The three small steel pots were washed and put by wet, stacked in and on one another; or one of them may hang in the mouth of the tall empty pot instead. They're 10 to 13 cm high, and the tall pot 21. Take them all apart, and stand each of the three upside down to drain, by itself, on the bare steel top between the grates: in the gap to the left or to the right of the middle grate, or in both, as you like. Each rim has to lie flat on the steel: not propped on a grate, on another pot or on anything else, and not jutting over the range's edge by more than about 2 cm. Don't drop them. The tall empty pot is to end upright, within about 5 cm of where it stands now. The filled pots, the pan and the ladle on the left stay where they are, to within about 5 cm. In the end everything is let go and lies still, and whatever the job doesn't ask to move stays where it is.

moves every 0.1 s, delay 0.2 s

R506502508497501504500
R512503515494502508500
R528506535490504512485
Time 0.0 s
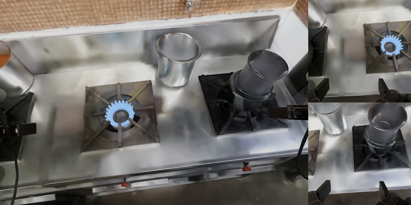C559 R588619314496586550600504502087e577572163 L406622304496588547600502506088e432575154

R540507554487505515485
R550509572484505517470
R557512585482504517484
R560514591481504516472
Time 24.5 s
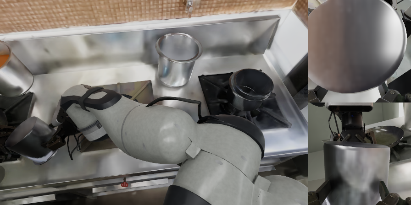C559 R390677319411543487493516598088e523585266 L369689312577564504523479405088e394567260

R469525487509498502500 L535489511517503492500
R471525488508499502500 L537489512516503492500
R473525488508499502500 L538490512515503491500
R473525488508499502500 L538491511515504491500
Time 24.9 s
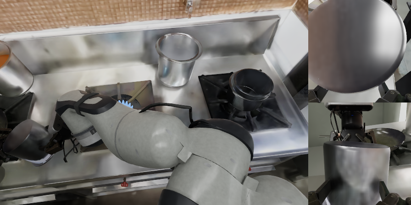C559 R387680318410542489492509599088e521588266 L366691312575565509524486404088e392567259

R474526487507499502500 L538492510515504491500e499494490
R474524488506499501500 L538491510514504491500e498493489
R476521488505499501500 L540488510513504491500
R476518488504499501500 L539485510511504491500
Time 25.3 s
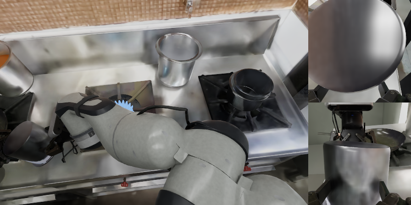C559 R386683318410542490491504600088e520589266 L364694312575565513524491403088e391568259

R478516488504500501500 L539483510510504492500
R478516489503500501500 L539483510510504492500
R479516489503500501500 L540483510509505492500
R479515489503500501500 L540482510509504492500
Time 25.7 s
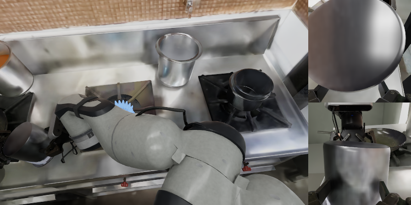C559 R385683318410542491491503600088e519590266 L364694312575565514524492403088e389568258

R479515489503500501500 L540482510509504492500
R479515489503499501500 L540482510509504492500
R480515489503499501500 L540482510509505492500
R480515489503499501500 L540482510509505492500
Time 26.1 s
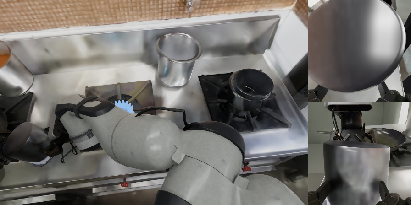C559 R385683318410542491492503600088e519590266 L364694312575565514524492403088e389568258

R480515489503499501500 L540482510509505492500
R480515489503499501500 L540482510509505492500
R481518489503499501500 L540484510510504492500
R482520489504499501500 L540485511510504492500
R483525488505499501500 L539487511511504492500
R485529487505500501500 L539490512512504492500
R488533486506500500500 L539493512513504492500
R490536485506500500500 L538495512513504492500e498495491
R491536485506499500500 L538495512513503492500e496495490
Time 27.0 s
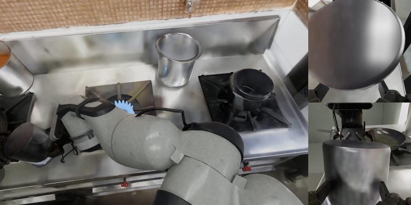C559 R386686317409541492492501600088e519592266 L364695313575565515524495403088e388569258

R492535484506499500500 L537495512512502492500
R491531482506498500500 L536494511511502493500
R491526482506498500500 L534494511510502494500
R490520483505498501500 L533494512509502495500
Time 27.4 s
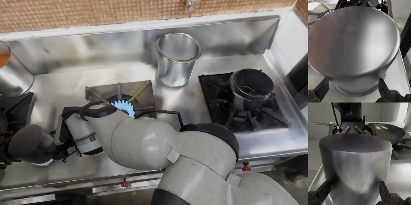C559 R388695317410543495493497600088e518594267 L365698313576563517522500403088e386569257

R489515483505498501500 L531495513509501495500e499495491
R487510484504498501500 L530494513508501495500e499495491
R486506483504498501500 L529494512508500495500
R485504482503498502500 L527493511506500496500
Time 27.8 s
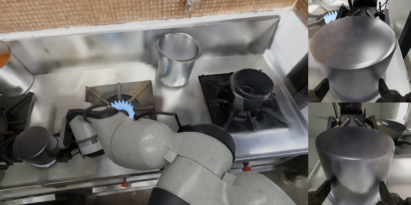C559 R389699318410543496494495600088e517596267 L366698313577562518522502402088e385569256

R484504481503498502500 L526493510505501497500
R484504481502498502500 L526493511505501497500
R485504481502497501500 L527493510505501497500
R484503481502497501500 L526493510505501497500
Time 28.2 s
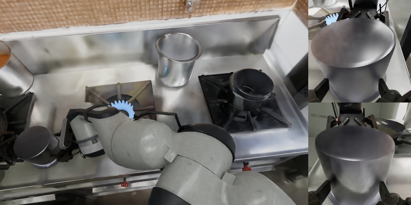C559 R389699318410543497494495600088e517596268 L366698313577561519522503403088e384570255

R484503481502497501500 L526493510505501497500
R486506485502497500500 L527496507505501496500
R487510489503497499500 L528499504505501495500
R488513489503497499500 L526502504505501495500
R489516490503498499500 L524505504505501496500
R491518492503498498500 L521507505506500497500e493500493
R494520494503498498500 L518508505506500498500e492500492
R498523496503499497500 L512508505505500499500
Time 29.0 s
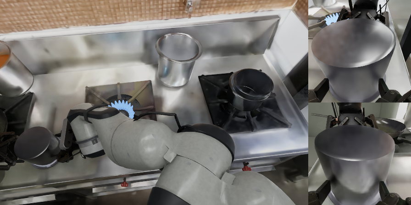C559 R389700318410544497494495600088e517596268 L366699313577560520523503403088e382570254

R501525497503499496500 L506508504504500501500
R510521497503499496500 L499504502504501502500
R519516497503499496500 L491500500504501502500
R527506497500501495500 L482493498504501502500e489500486
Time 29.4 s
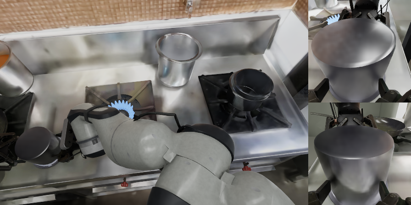C559 R390701318410544497494495600087e517596268 L366700313578559522524504403088e380570252

R534497496496502494500 L475487498504501502500e487500483
R550485496486508490500 L472470499504501501500
R563475496476513487500 L472455499
R580473498470517484494 L491439502499498499500
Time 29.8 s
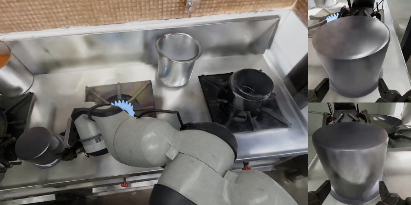C559 R396699321412547498500504600087e521590268 L359697310577559522523506403088e379569249

R592473500468519482494 L509429504495496499500
R600478501469520482487 L536430506486490498500
R604483502470521482492 L555434506479486497500
R606487504472522483486 L574447504474482496500
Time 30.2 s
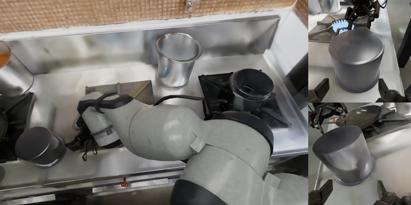C559 R415690326418557498520531593081e530578266 L357681311578558522528499404088e383565245

R605489504472523484492 L585457502473481495500
R603490504473523485486 L591467502473479495500
R601490505474523486493 L591474503474478495500
R600490507475524486485 L590481506474476496500
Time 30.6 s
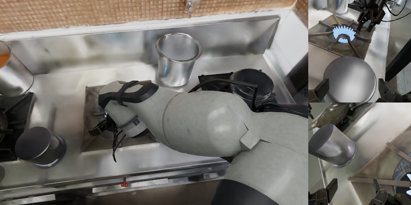C559 R443684333428569500548550572067e543565262 L377667312579559516541468415088e397555238

R598490508476524486492 L589485506474475496500
R597490509477525486485 L588489506474475497500
R595490510478526487492 L588491506475475497500
R594490511480527487485 L587495506475475497500
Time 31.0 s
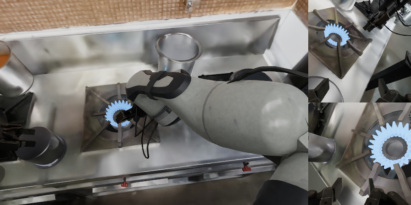C559 R472680341438578499571557542052e553558257 L401662313580559514554441440088e411549231

R594490512481527487493 L587497505474475497500
R593491513482527487487 L585500504474475497500
R592490514482528488493 L584502504473475498500
R591491515484529488487 L582504504473474498500
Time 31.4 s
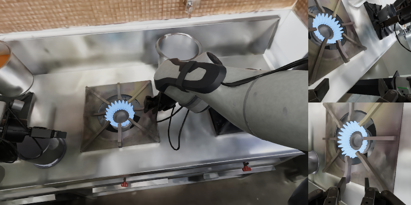C559 R500677349449586500585551507038e562554254 L427661315580559512560424474088e422547225

R590491517484529488494 L581506504473474498500
R589490519486529488489 L580508503473474498500
R587489521486529488495 L578510503472474497500
R587489524487530487491 L577512504472474497500
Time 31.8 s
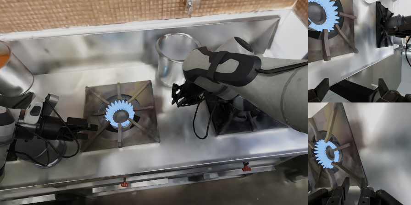C559 R528673355459591500587539471025e568553253 L452663317580559511558420513088e429547222

R587490525488530487500 L575513505471474497500
R587491527489531487493 L574516506470473497500
R587493529490531486500 L573519507469473497500
R588496531490532486500 L572523509467473496500
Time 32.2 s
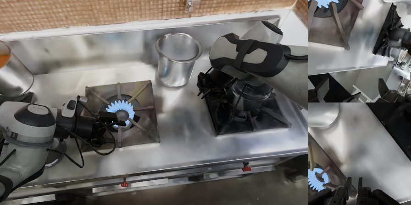C559 R555668363469595501575525439016e572553254 L475666318579560510548428551088e433547222

R589498532490533485500 L572526513466472495500
R589499533491534485500 L569529517463471494500
R590499534492534484500 L566533520462469493500
R587499534493534484500 L551539520461469493500
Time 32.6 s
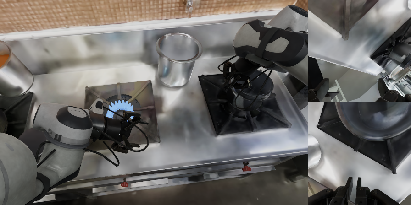C559 R581664370481598502550511414013e574555258 L495672318578562509528452583088e434548229

R584499533494535483500 L537544519461470494500
R569502530495526486500 L517543515468475495500
R555506528496517489500 L503538513475479496500
R534507521497507492500 L498526510485486498500
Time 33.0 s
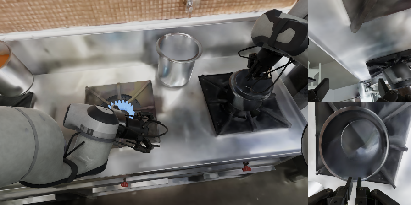C559 R606662379493600502515503401013e575559266 L507682322579561507502487599088e430552245

R519507514497502494500 L498515508493490499500
R508506509498500496500 L500506506498494500500
R502504506498499497500 L501501505500495501500
R502503505498498497500 L501500504500495501500
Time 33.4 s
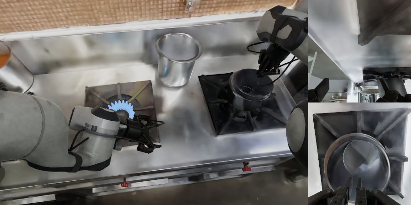C559 R614663383498600501508501400013e575563272 L506689323580559506493500600088e426556254

R502502504498498497500 L501501504500496501500
R502503504498498497500 L501501503500496501500
R502504504499498497500 L501501503501496501500
R502504504499498497500 L501501503501496501500
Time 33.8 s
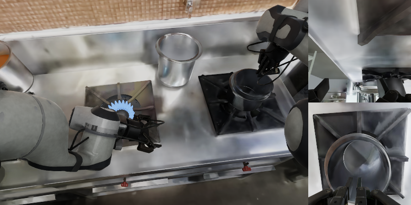C559 R614663383498600501507501400013e575563272 L506689323580559506492501600088e426556254

R502504504499498497500 L501502502501496501500
R502504504499498497500 L501502502501496501500
R502504504499498497500 L501502502501496501500
R502504504499498497500 L501502502501496501500
R502504504499498497500 L501502502501496501500
R502503504499498497500 L501502501
R502502503 L502501499
R502501502 L501501498
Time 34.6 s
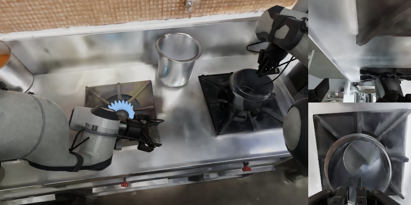C559 R614664384499600500509500400013e575564273 L507689324580560509488501599088e427556254

R502499500 L500501498
R502498499 L499501498
R502498499 L499501498
R501498499 L499501498
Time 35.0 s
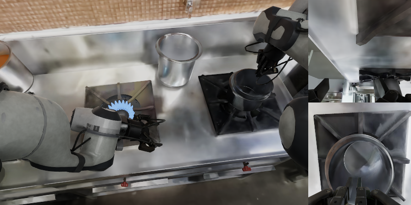C559 R614664384500600500509500400013e574564274 L507689324580560509488501599088e427556254

R501498498 L499501498
R501499498 L499501498
R501499498 L499501498
R501499498 L500501498
R501511495499502500500 L500501497
R501523492499505500500 L500501497
R500541492499505500500 L499501497
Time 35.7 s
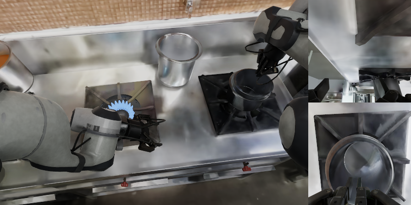C559 R614665384500600500508500400013e574565275 L507689325580560509488500599088e427556254

R500556494500504500500 L499501498
R498561496501503501500 L499500498
R495560498502502502500 L499500498
R494549500502502503500 L499500498
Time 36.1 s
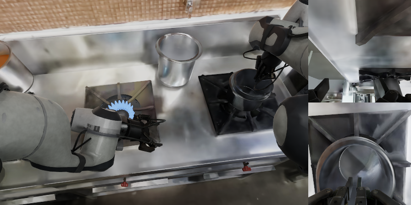C559 R616676382503600497506497400013e573567277 L507689324580560509488500599088e427556254

R495538501503502504500 L499500498
R496528501503501504500 L499500498
R496524501503501504500 L499500498
R496516500503500504500 L499500498
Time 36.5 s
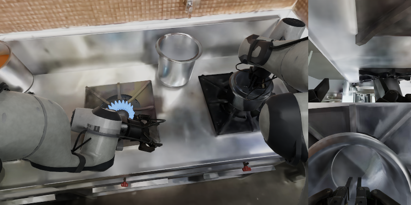C559 R615690382504600497505496400013e572572282 L507689324580560509488500599088e427556254

R495510500503500505500
R495505500504500505540
R495501500504500505540
R496500500504500504540
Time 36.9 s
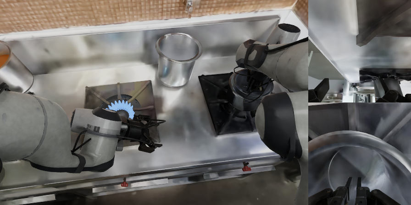C559 R615694382504600496504496400019e572574284 L507689324580560509489500599088e427556254

R495501499503500504540
R495501499503500504540
R495501499503500505538
R495501499503500505526
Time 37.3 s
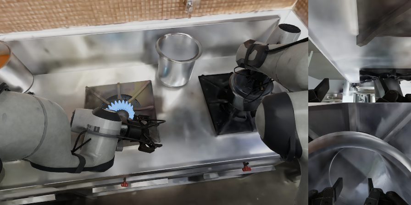C559 R616694383504600497504497400065e572574284 L507689324580560509489500599088e427556254

R495500499503500504519
R495500499503500504519
R495500499503500504519
R495500499503500504519
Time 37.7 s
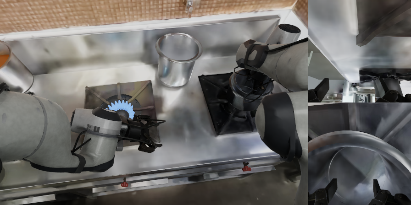C559 R616694383504600497504497400068e572574284 L507689324579560509489500599088e427556254

R495500499503500504519
R495500499503500504519
R495501498503500504519
R495493498502499503519
R495485498502499503519
R494468499502499503519
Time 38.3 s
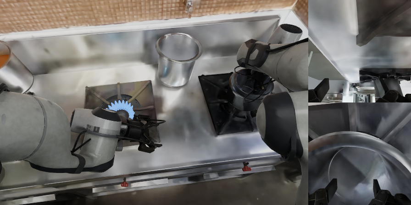C559 R616694383503600498504497400068e572574283 L507689324579560509489500599088e427556254

R494452498502500503519
R495430498502500503519
R496414496501500502519
R498412495500500501519
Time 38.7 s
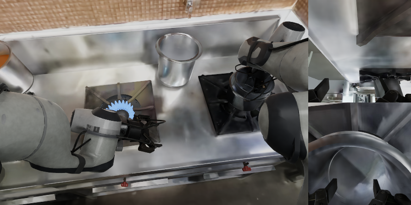C559 R615685384500600500504500400068e573570280 L507689324579560509489500599088e427556254

R499417494499500500519
R499442494499501499519
R500466494499502498519
R501485495498502497519
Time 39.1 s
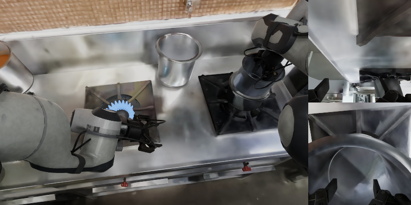C559 R614664384498600501506501400068e575564274 L507689324579560509489500599088e427556254

R501493495497502497519
R501495495497502497519
R502494496498502497519
R503494496498502497519
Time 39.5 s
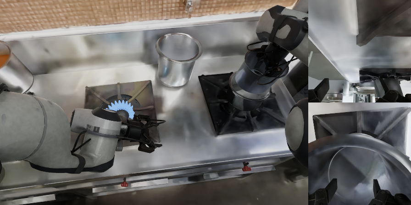C559 R614663383498600501506501400068e575563272 L507689324579560509489500599088e427556254

R503493496498501497519
R503493496498501497519
R503493496498501497519
R503493496498501497519
R503493496498502497519
R502493497499502498519
R501493499499501499519
R501494499500501499519
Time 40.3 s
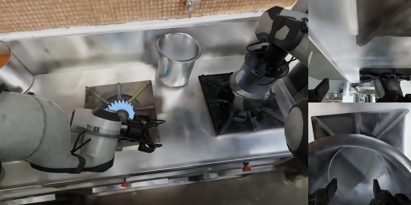C559 R614663383499600500505500400068e575563272 L507689324579560509489500599088e427556254

R501494499500501499519
R501494499500501499519
R500494499500501499519
R500494499500501499519
R500494500500500500519
R500494500500500500519
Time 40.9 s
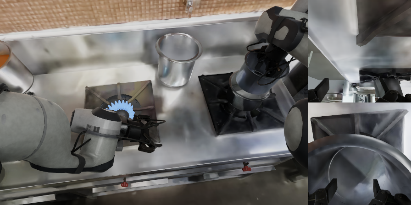C559 R614663383500600500505500400068e575563272 L507689324579560509489500599088e427556254

R500494500500500500519
R500494499500500500519
R500494499500500500519
R500495499500500500519
R495485494500500500519
R490476488500500500519
R469474472500500500519
R450475457500501501519
R430488443500500502519
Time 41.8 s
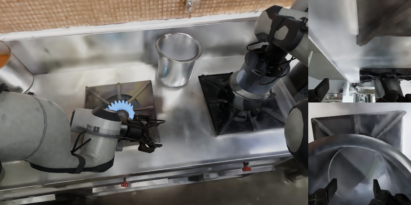C559 R613660382502600499505499400068e575561269 L507689324579560509489500599088e427556254

R418500434501500503519
R415513432502499503519
R415522433503499503519
R417528436503499503519
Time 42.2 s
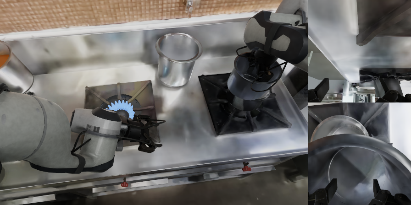C559 R591659365503600497504497400068e575553254 L507689324579560509489500599088e427556254

R419531439503499503519
R422533443503500502519
R424535445503500502519
R426538448503500502519
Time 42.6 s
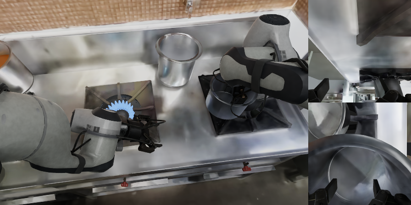C559 R569668349502600497504497400068e576549243 L507689324579560509489500599088e427556254

R428541450503500502519
R435544454503500501519
R440546457502500501519
R458545470502500501519
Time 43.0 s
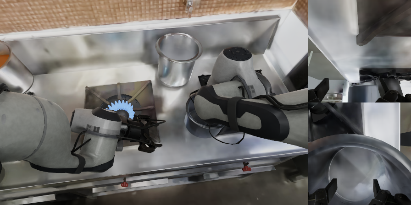C559 R547681334502600498505498400068e574548240 L507689324579560509489500599088e427556254

R474546482501501502519
R488541494501502502519
R495536500501502502519
R497528503501501502519
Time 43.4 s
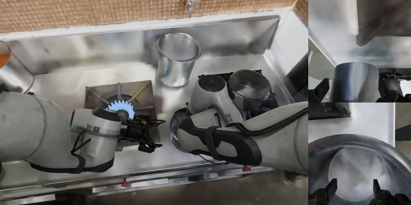C559 R537694325502600499506499400068e569549242 L507689324579560509489500599088e427556254

R496522502500501502519
R496513501500500503462
R495507502500500503462
R495502503501499503462
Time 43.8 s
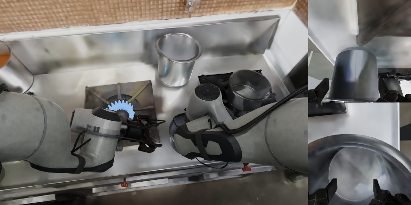C559 R538701325503600499504499400068e565551247 L507689324579560509489500599088e427556254

R495501503
R496501501500499503474
R497502500500500502489
R497502499
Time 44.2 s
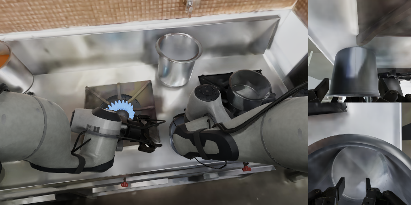C559 R537701326502600500504500400030e564552248 L507689324579560509489500599088e427556254

R497503499
R497503499
R497503499
R497503499
R497503499
R497503499
R499491499 L501501501500502500500
R501479500 L502502502500504501500
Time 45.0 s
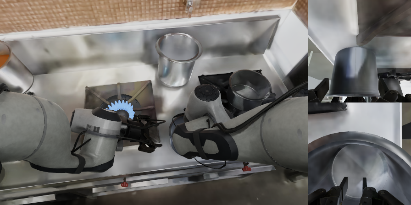C559 R536701326501600500504500400030e565551248 L507689324580560509489500599088e427556254

R502457500 L503505505500508502500
R503437499 L505509506500511503500
R506429494499499502500 L507513509499512502500
R511430489500500504500 L509517510499512502500
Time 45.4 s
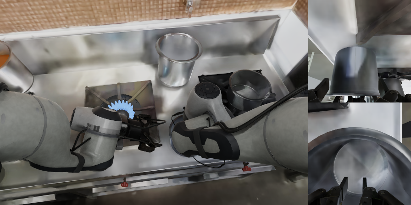C559 R534693327499600499505499400030e569550243 L507688324579561505494499600088e427557255

R529443487499500513512 L509520510499511501500
R545456488499498520512 L508521509499510501500
R562476490497497529538 L506518507499507500500
R569489492497497535527 L503515505499505500500
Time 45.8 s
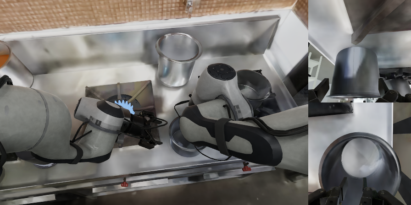C559 R540677327486599498506499400042e580547233 L509690327578563498503498600088e426559259

R564506495497497538540 L502512503499503500500
R542509496498497527532 L501510501499503501500
R535518501498497526520 L500509501499503501500
R518516505497497516508 L500509501499503501500
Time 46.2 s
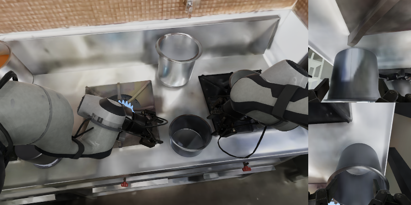C559 R558676326453588496508500400079e587547231 L510691328578562498504499600088e426560261

R515531511496496520500 L500509501499503501500
R516546516496495522500 L500510501499503501500
R509551513496495520500 L500510500
R507557508495495514500 L500510500
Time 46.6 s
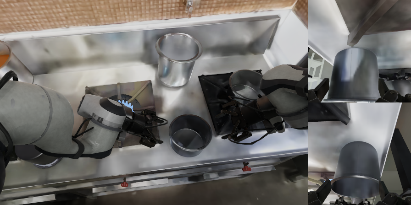C559 R561678327431573496509503400087e582551244 L510691328578562497504499600088e426560261

R504546504495496506500 L500510500
R498527501496497503500 L500510500
R498507502497498501500 L499510501
R499493502 L500509501
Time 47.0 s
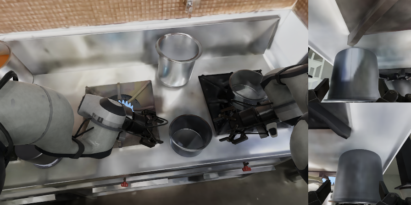C559 R563694329425565491512500401087e571559265 L510691327578562497505499600088e426561262

R500488502 L501507502
R501490499 L501504501
R501491497 L501503501
R501491497 L501503501
